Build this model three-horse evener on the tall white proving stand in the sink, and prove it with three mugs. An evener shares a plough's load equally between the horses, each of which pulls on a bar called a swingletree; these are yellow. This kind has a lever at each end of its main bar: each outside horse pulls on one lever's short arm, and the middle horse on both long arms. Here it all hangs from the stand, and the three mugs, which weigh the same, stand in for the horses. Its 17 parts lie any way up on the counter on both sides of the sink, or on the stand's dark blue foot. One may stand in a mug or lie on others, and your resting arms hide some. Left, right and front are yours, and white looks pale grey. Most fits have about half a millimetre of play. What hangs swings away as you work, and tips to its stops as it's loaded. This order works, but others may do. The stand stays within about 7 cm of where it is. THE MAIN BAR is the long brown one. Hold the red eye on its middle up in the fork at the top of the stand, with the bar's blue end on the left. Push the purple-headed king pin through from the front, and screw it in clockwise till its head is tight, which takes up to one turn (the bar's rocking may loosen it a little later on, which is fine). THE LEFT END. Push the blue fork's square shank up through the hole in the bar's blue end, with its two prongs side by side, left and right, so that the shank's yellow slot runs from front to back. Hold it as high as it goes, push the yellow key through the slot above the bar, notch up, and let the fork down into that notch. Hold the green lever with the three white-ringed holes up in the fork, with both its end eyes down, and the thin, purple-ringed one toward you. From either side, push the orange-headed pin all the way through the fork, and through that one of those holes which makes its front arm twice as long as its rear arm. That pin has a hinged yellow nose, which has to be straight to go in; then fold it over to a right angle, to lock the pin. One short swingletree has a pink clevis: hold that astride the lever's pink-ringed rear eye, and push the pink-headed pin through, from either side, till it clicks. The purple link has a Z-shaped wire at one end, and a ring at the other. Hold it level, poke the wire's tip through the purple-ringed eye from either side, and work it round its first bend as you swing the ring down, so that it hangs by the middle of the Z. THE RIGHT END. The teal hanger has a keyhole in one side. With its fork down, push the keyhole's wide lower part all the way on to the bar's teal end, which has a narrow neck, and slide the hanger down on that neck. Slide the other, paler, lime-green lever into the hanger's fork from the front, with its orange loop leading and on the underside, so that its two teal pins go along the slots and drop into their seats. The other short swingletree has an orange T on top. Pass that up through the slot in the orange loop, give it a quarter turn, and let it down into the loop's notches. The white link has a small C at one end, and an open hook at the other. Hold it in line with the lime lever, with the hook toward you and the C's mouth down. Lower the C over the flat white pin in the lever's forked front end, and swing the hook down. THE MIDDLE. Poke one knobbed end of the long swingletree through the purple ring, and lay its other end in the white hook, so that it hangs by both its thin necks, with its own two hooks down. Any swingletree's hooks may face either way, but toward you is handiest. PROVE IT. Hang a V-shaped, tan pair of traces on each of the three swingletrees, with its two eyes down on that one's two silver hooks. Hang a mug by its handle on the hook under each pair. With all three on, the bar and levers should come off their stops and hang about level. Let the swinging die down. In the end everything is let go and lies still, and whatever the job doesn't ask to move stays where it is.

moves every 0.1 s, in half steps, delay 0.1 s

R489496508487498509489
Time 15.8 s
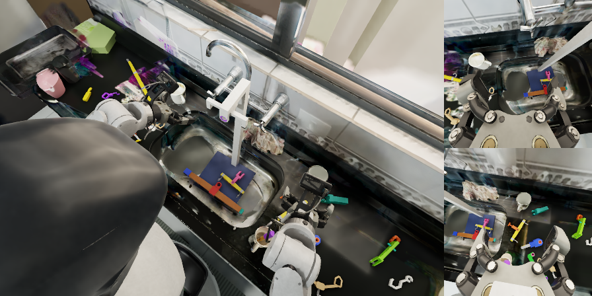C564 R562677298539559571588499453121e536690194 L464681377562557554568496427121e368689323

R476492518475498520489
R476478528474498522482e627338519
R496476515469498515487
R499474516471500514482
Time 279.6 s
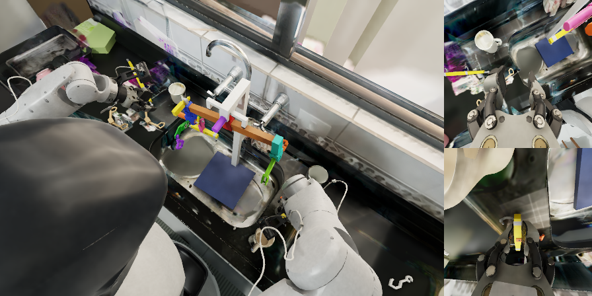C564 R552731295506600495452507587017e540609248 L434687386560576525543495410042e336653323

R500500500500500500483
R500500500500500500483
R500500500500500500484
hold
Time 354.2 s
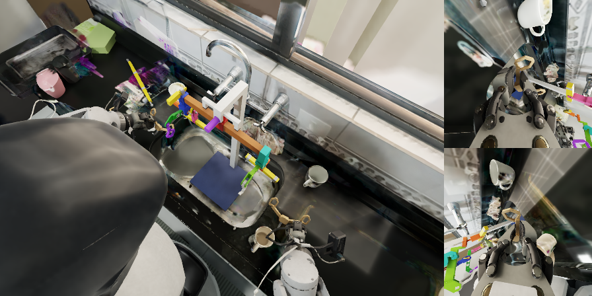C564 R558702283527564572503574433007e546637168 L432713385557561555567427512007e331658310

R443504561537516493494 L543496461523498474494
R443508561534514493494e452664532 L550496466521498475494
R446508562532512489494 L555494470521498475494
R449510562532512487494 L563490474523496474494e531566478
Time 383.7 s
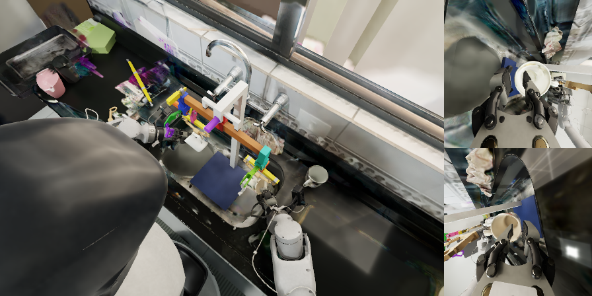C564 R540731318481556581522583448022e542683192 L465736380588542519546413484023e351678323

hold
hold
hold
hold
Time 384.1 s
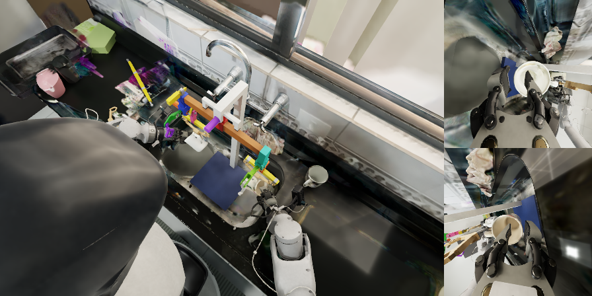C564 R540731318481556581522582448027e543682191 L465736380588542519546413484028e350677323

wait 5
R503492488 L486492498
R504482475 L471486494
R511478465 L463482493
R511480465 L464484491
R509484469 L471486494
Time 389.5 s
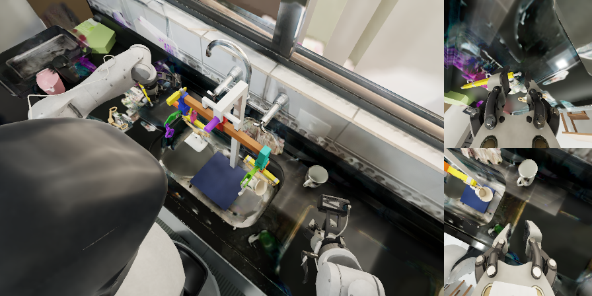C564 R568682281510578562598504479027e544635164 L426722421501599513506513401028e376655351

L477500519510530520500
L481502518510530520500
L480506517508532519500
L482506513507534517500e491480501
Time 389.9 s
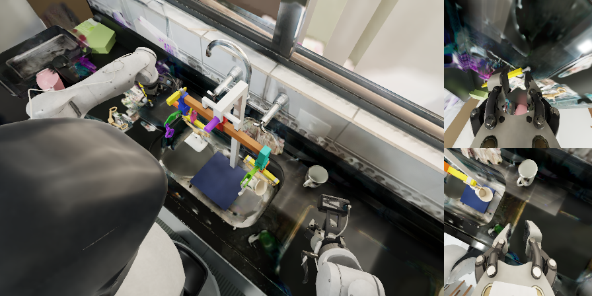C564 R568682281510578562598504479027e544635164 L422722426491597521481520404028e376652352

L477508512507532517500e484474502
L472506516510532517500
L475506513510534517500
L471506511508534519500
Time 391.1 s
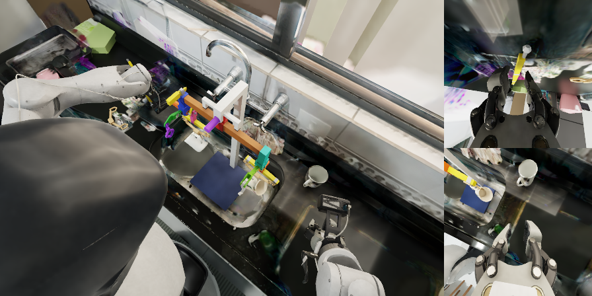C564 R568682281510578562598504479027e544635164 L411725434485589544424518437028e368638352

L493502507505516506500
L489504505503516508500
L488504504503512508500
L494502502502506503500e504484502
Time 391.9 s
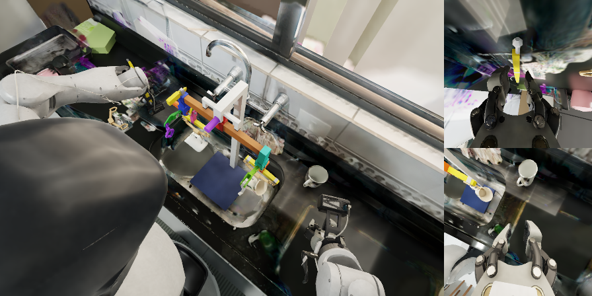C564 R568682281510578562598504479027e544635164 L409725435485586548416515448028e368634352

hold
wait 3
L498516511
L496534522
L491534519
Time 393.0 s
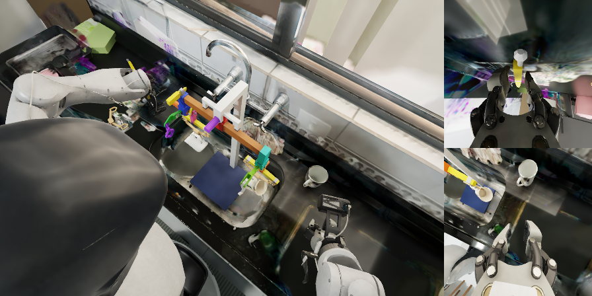C564 R568682281510578562598504479027e544635164 L409732439486586548416515448028e373636353

L498504504
L498504501498500501488
L497504500498500501488
L497502500500500500492
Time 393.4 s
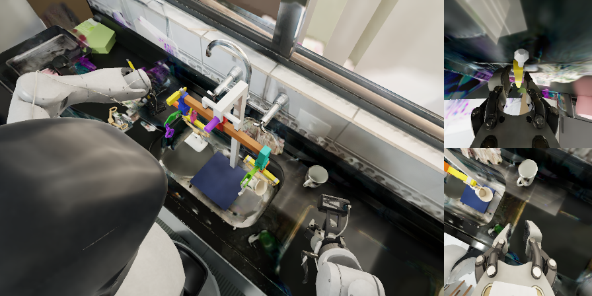C564 R568682281510578562598504479027e544635164 L409732440485586548416515448021e375635354

hold
L496500501
L496500501
hold
L497500500500498500484
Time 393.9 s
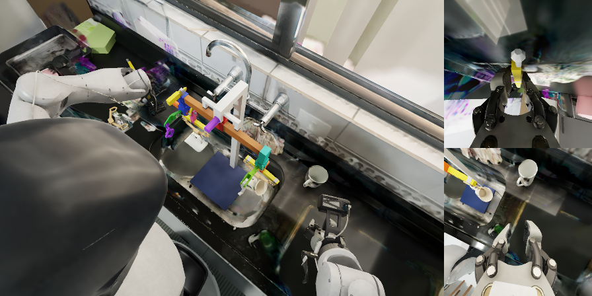C564 R568682281510578562598504479027e544635164 L409732440486586548416515448017e375635354

L500500500500500500484
L500500500500500500486
L500500500500500500486
L500500500500500500486
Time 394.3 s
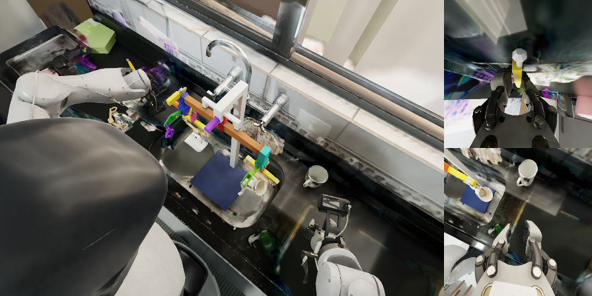C564 R568682281510578562598504479027e544635164 L409732440485586548416514448015e374635354

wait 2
L500480500
L500460500
L502448503
L504448502
L503468500e499474498
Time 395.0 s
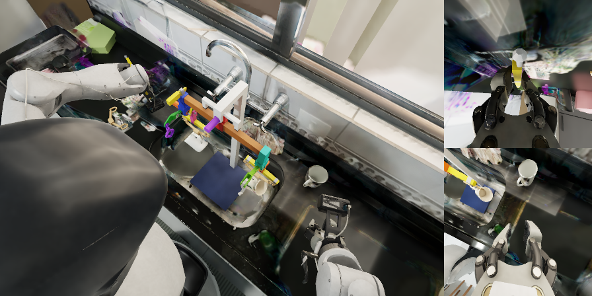C564 R568682281510578562598504479027e544635164 L409725439485586548416514448015e372632353

L501488502e506482501
hold
L504498502
L506498501
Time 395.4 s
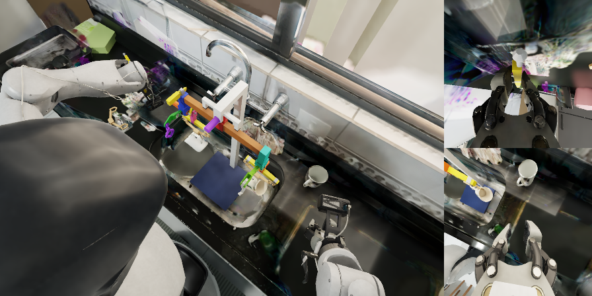C564 R568682281510578562598504479027e544635164 L408723440485586548416514448015e372629353

L506498501
hold
hold
hold
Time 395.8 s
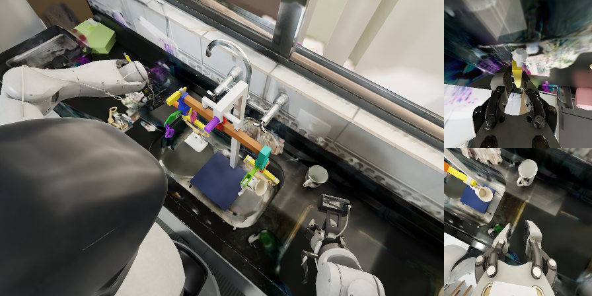C564 R568682281510578562598504479027e544635164 L409722440485586548416514448015e371629352

hold
L501478477495498484490
L503456453492498469490
L500444446490496463490
L505444445489498461490
L506442446491498460490
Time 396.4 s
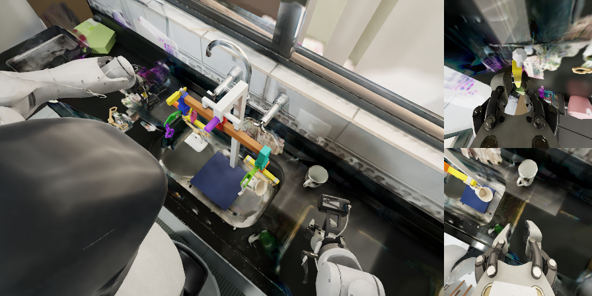C564 R568682281510578562598504479027e544635164 L410715430503590542421528446015e357628346

L503442446492496461490
L505442445492498461490
L505444445492498461490
L503444446490498463490
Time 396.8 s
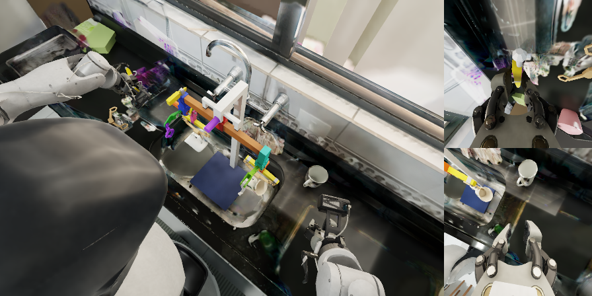C564 R568682281510578562598504479027e544635164 L411704419527589536432545442015e342632334

L503446446489500461490
L501446450492502461490
L499450451491502464490
L500452453490504463490
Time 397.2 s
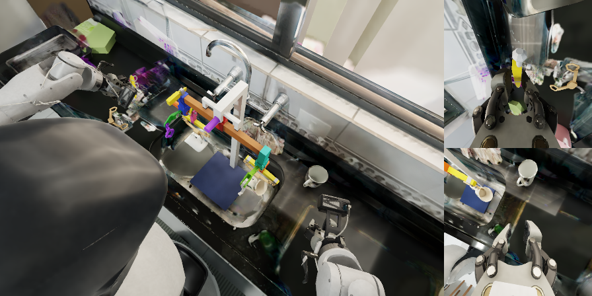C564 R568682281510578562598504479027e544635164 L412694408551581529445557439015e332640322

L500452453490506463490
L497454455491508464490e478502452
L499456454493508463490e480492455
L496468451488506467490
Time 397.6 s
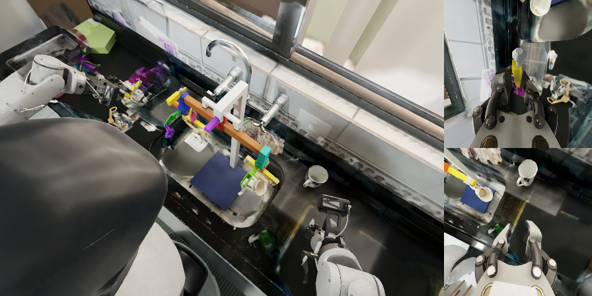C564 R568682281510578562598504479027e544635164 L414683398573565521459566438015e327644312

L498470450485506469490
L506470451485506469490
L508476450482506468490e491488474
L511482447477506472490e492480479
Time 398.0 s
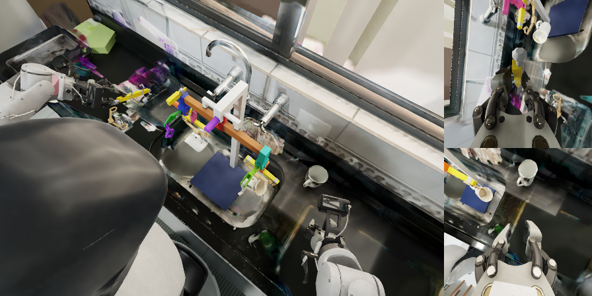C564 R568682281510578562598504479027e544635164 L415677387588547511472568432015e325645305

L510492446474504477490
L515494445471504477490
L516498444469504478490
L519500444469504478490e496482488
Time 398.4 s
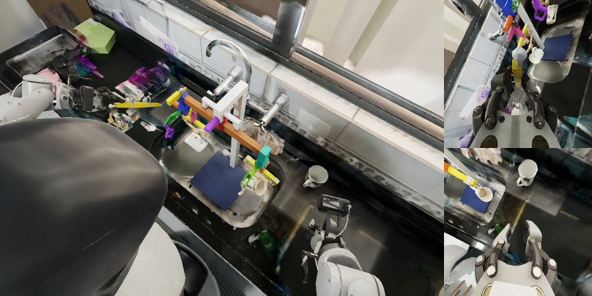C564 R568682281510578562598504479027e544635164 L418674376595531501482558421015e324643301

L521500443469504478490e496474491
L519506442466504480490
L522502442468504479490
L521500443468504479490
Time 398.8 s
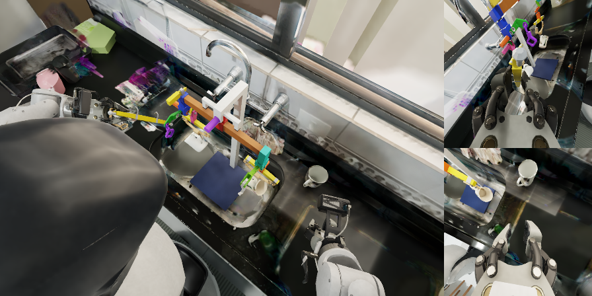C564 R568682281510578562598504479027e544635164 L423674365599514493488542410015e323640299

L521500443466504477490
L522500445465504479490e500478507
L525500445466504480490e502476513
L528502443465508483490
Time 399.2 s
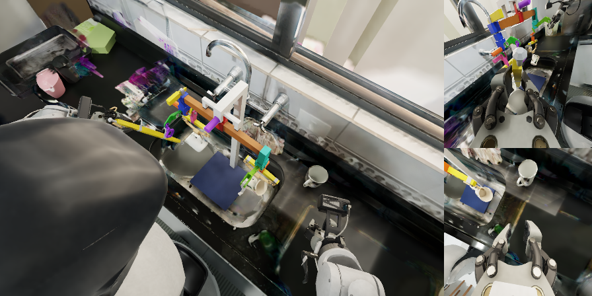C564 R568682281510578562598504479027e544635164 L428673354599496490491521403015e323638299

L529498444465508483490
L533496447465508483490
L536496447464508484490
L537496449464508484490
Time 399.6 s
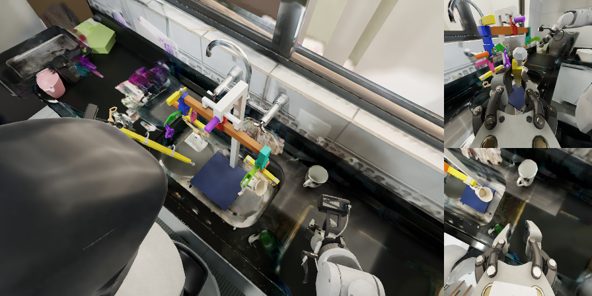C564 R568682281510578562598504479027e544635164 L435672343597481488487498401015e324637303

L538496450465508486490
L540496449463510487490e521492556
L540496449462510485490e528492566
L538498447463510487490
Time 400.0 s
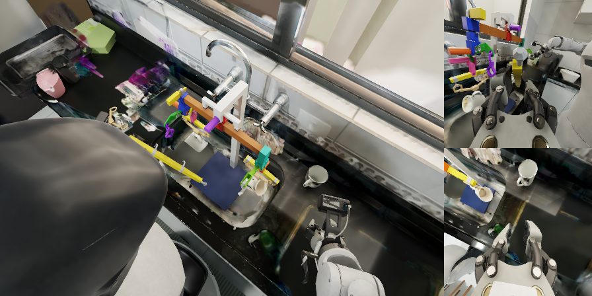C564 R568682281510578562598504479027e544635164 L443671333594467490481475405015e328636313

L538498447463510487490
L539496452463510487490
L539498455462510488490
L537502463463510493490
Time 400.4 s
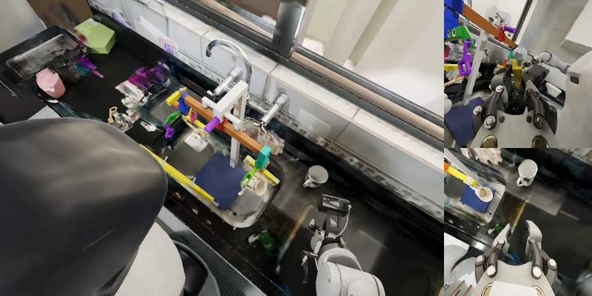C564 R568682281510578562598504479027e544635164 L451669324590456495472454415015e338636330

L538506470462510495490
L537508486463508497490
L537508493462506498490e542530527
L536510506461504501490e521528512
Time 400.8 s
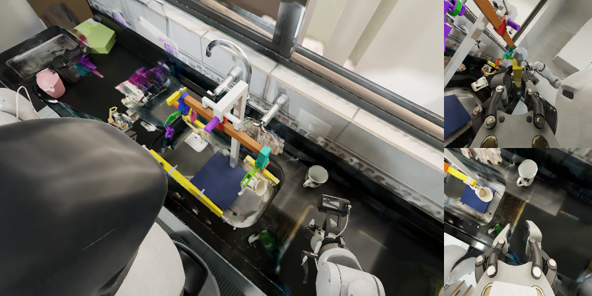C564 R568682281510578562598504479027e544635164 L459670320588453503467434432015e353639344

L535512517461502504490
L534514527463502507490
L535514531463504507490
L532510531467504506490
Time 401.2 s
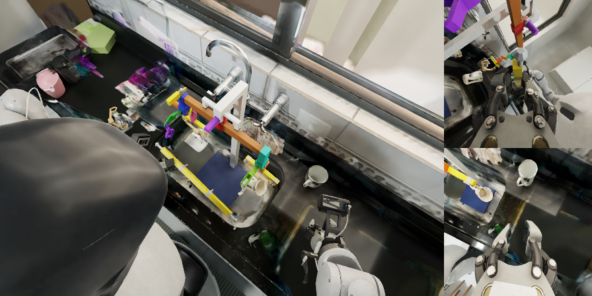C564 R568682281510578562598504479027e544635164 L466674324590459515469416454015e357642346

L526508526474502504490e500504500
L521506522478500504490e496506498
L509504513488500501490
L509502509491500501490
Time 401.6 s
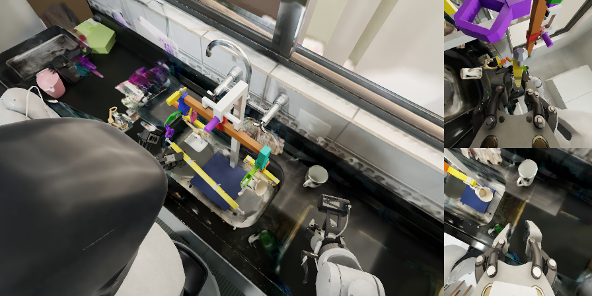C564 R568682281510578562598504479027e544635164 L471676329592466520472408471015e358642347

L511504512488500504490
L510500510488502501490
L509500509490502500490
L509504509491500501490
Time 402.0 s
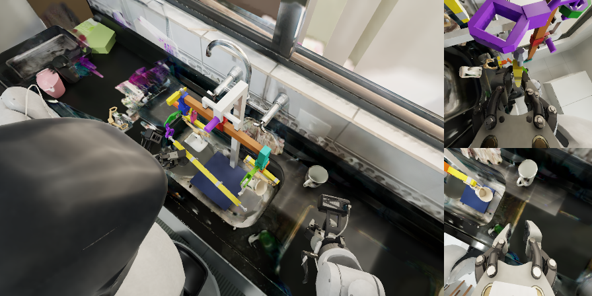C564 R568682281510578562598504479027e544635164 L473676331592469522474406478015e359641347

L507504507491500501490
L507504507491502501490
L506502505494502502490
L502500503
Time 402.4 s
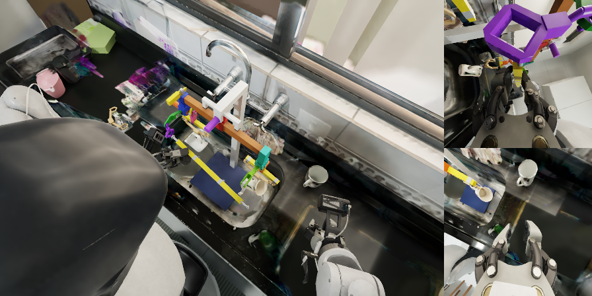C564 R568682281510578562598504479027e544635164 L475677333593472524475404484015e360641348

hold
hold
hold
L497500500497500500490
L497502500494502499490
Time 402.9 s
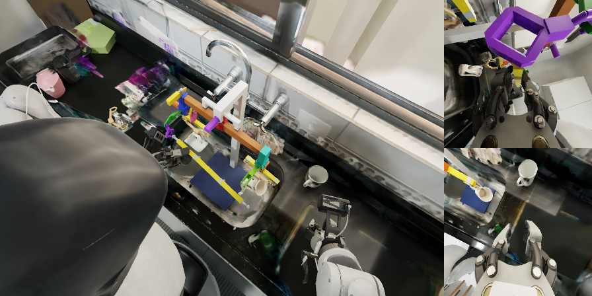C564 R568682281510578562598504479027e544635164 L475677333593472524475404485015e360641348

hold
hold
hold
hold
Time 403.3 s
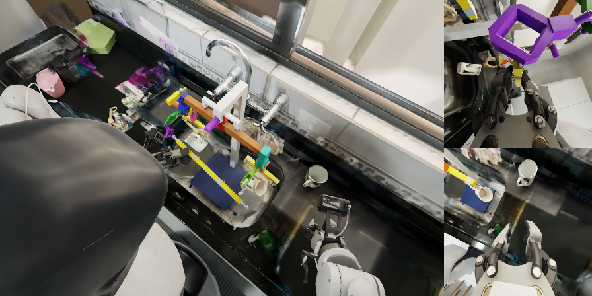C564 R568682281510578562598504479027e544635164 L475677333593472523475404487015e359640348

L493500507
L488500511
L486502515
L486502515
L487500517
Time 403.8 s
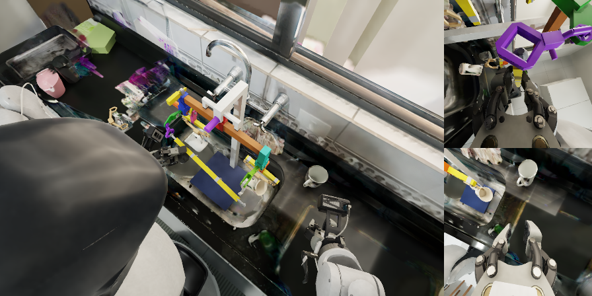C564 R568682281510578562598504479027e544635164 L472678335593472523475404487015e357639346

L486500515
L486500515
L486502515
L494500512500494500490e486508491
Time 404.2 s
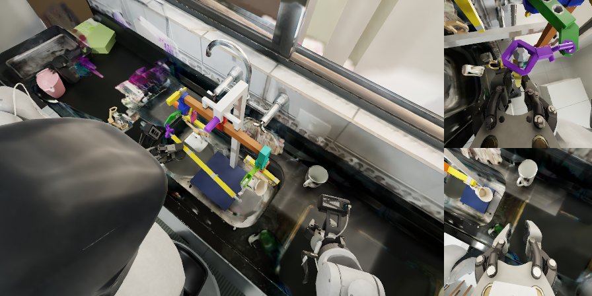C564 R568682281510578562598504479027e544635164 L470678338593472523475404487015e354639344

L500500507501490502490e495514496
L504500502500490500490
L506500501500490500490
L506506498501494502490
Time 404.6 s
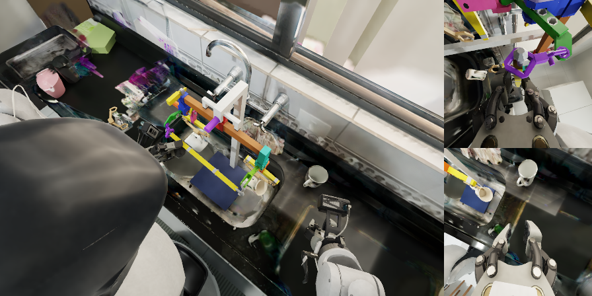C564 R568682281510578562598504479027e544635164 L469678340591473530477404485015e353640344

L505508496501496502490
L503508498
L503508498
L502510499503500500490
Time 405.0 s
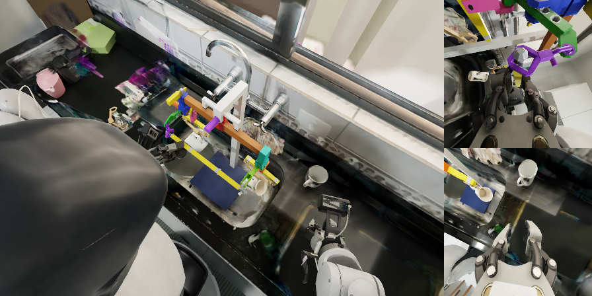C564 R568682281510578562598504479027e544635164 L470680340591474533478404483015e355641345

L502512499
L503510498501500502490
L502504499e495508496
Le491506494
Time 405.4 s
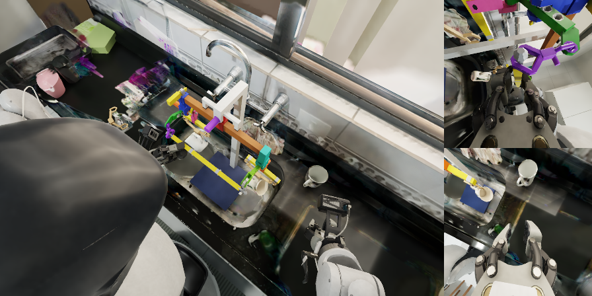C564 R568682281510578562598504479027e544635164 L470681340591473532478404482015e356642346

hold
hold
hold
hold
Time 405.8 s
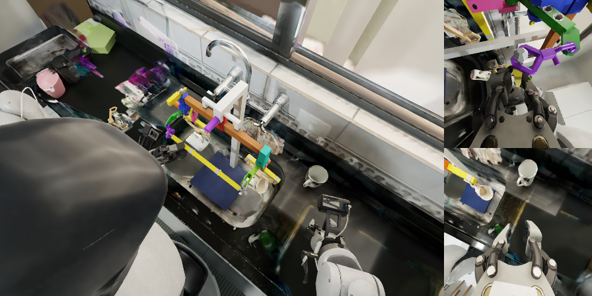C564 R568682281510578562598504479027e544635164 L470681340591474532479404482015e355643345

hold
hold
hold
hold
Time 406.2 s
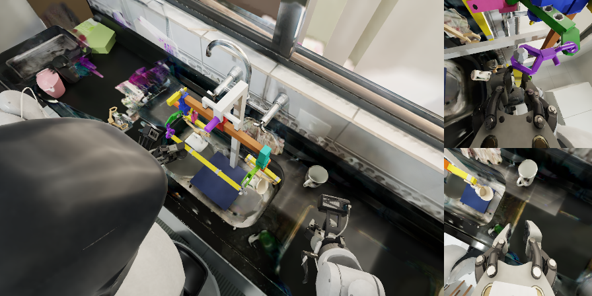C564 R568682281510578562598504479027e544635164 L470681340591474532479404482015e355643345

hold
hold
hold
hold
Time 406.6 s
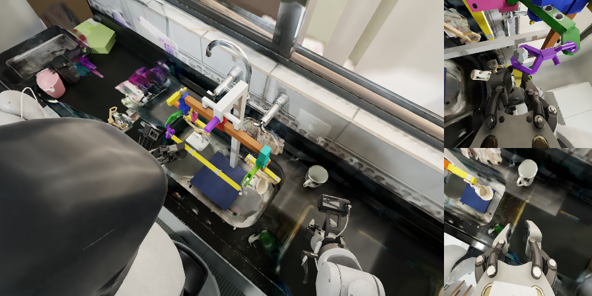C564 R568682281510578562598504479027e544635164 L470681340591474532479404482015e355643345

hold
hold
hold
hold
hold
